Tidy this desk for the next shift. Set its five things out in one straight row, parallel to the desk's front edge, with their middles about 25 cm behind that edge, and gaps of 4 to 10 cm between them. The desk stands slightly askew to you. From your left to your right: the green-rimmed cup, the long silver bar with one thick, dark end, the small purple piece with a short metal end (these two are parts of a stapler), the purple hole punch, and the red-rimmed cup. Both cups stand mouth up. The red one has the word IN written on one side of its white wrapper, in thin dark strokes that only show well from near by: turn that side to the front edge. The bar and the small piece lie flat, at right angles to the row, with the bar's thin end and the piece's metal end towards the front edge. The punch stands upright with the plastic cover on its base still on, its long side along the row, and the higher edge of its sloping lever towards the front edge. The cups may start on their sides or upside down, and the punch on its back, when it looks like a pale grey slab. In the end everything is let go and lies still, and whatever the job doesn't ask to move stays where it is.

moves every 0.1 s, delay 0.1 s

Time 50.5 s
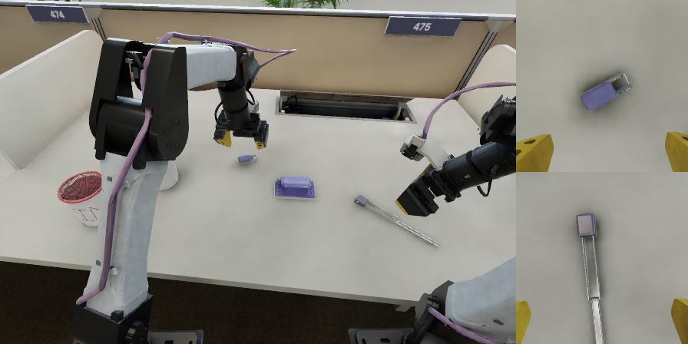C544 R580606343466587535575503566094 L491610388508598519599494486076

L502498505499461505500
L501499505500473504500
L498501502501483505500
L496501500501491505500
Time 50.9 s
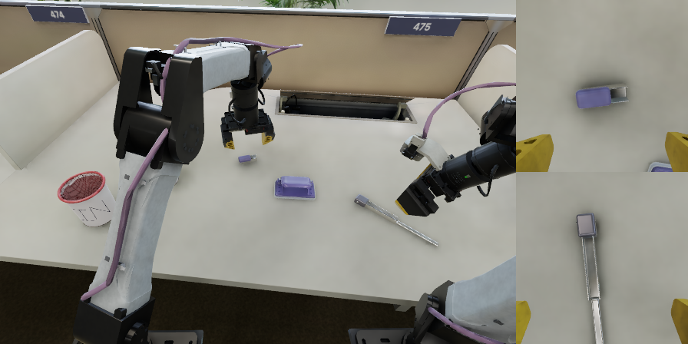C544 R580606343466587535575503566094 L493610390501598518598496520076

L497499501502495505500
L497500502502497505500
L498500502502498505500
L498499502502498504500
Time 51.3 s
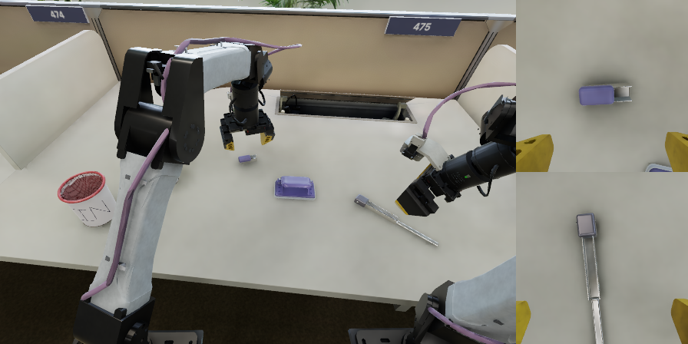C544 R580606343466587535575503566094 L493610389500598517597496525076

L498499502502498504500
L498499502501499504500
L498500502501499503500
L499499503
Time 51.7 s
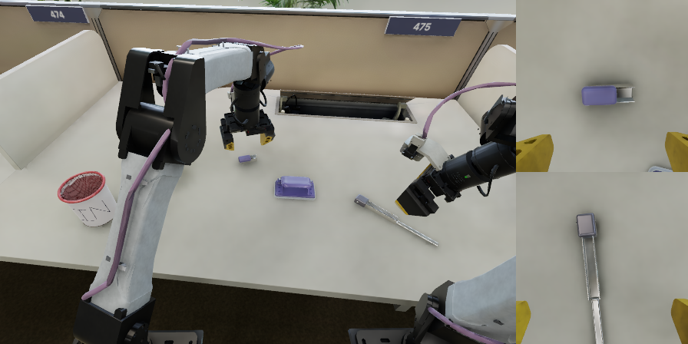C544 R580606343466587535575503566094 L492611389496598518597499526076

L499498502
L500498501
hold
hold
